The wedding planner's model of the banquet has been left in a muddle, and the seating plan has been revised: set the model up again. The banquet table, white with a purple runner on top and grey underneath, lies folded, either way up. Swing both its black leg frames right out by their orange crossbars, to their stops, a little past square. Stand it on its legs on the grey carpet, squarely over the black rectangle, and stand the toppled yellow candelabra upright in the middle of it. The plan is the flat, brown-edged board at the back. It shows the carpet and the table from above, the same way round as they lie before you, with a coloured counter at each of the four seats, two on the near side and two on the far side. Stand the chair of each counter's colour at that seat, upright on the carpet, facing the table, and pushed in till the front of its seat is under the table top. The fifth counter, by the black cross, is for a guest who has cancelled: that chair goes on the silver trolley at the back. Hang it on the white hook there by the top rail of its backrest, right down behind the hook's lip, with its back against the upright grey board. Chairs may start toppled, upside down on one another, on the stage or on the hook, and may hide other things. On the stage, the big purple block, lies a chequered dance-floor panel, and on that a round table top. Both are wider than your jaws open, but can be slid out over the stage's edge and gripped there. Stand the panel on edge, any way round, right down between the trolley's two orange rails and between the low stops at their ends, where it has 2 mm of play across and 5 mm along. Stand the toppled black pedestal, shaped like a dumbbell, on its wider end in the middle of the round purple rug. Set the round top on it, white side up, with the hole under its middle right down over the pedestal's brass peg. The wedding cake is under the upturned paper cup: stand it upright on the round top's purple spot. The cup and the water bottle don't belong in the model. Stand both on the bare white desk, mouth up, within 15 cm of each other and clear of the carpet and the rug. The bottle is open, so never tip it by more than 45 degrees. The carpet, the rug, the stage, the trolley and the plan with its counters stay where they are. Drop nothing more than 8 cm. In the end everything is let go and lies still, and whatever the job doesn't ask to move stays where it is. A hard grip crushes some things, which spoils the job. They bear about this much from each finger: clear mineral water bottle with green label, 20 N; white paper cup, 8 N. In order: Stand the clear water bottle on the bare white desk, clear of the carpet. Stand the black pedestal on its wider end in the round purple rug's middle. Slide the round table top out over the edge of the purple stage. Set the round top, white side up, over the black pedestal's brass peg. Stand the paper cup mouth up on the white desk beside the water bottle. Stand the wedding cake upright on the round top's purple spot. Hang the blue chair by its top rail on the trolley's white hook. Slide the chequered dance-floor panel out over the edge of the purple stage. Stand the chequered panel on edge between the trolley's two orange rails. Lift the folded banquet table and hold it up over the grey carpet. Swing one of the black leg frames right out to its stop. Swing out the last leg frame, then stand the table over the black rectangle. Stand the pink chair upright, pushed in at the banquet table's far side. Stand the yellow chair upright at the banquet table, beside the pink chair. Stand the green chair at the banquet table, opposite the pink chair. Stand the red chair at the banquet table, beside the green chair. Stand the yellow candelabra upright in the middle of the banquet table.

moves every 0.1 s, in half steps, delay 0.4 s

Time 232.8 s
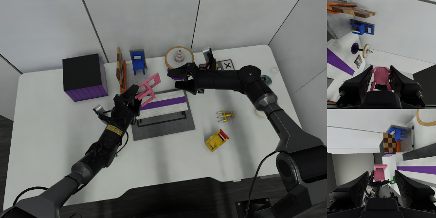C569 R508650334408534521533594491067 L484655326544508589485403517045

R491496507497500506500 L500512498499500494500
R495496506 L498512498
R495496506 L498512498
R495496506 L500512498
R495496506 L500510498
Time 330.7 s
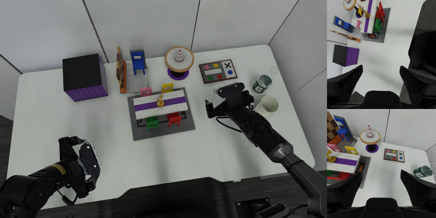C569 R551673328484569570595492530099 L446661272515589543534536413099

done
